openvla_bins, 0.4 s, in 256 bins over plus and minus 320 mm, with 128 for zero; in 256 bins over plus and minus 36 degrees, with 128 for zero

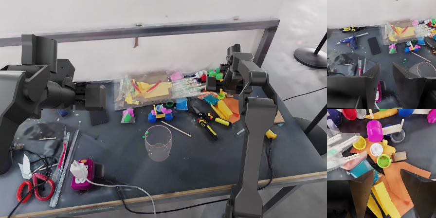R 274 -71 937, 4 38 92, 99 8 -8, 50. L -231 -25 568, 2 2 100, 100 1 -2, 22. Camera 699, 0 -67 -74

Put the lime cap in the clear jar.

130 128 136 128 128 128 47 128 128 128 128 128 128 64
